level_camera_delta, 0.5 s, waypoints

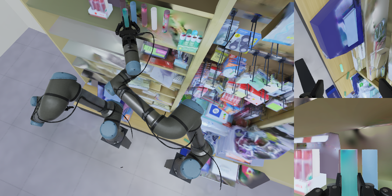R -116 644 730, -15 -17 97, 99 0 15, 27. L -628 1289 469, 58 77 26, 45 -57 69, 88. Camera 1875, 0 93 37, 100 0 0

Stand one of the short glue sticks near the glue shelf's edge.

R496520515500500500473 L500500500500500500501
